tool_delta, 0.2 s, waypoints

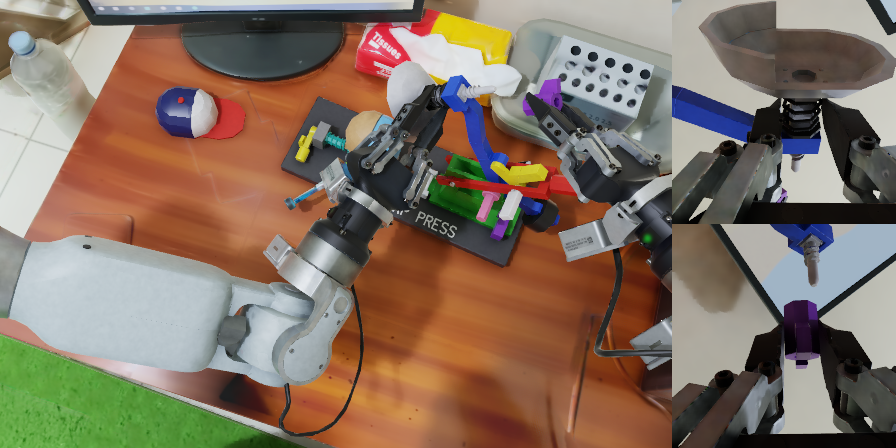R 191 526 289, -51 20 84, -78 -53 -34, 19. L 107 596 329, 56 -19 80, -66 -68 30, 24. Camera 842, 0 95 31, 100 0 0

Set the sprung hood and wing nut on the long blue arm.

R501506513500500500481 L499500500500501499476
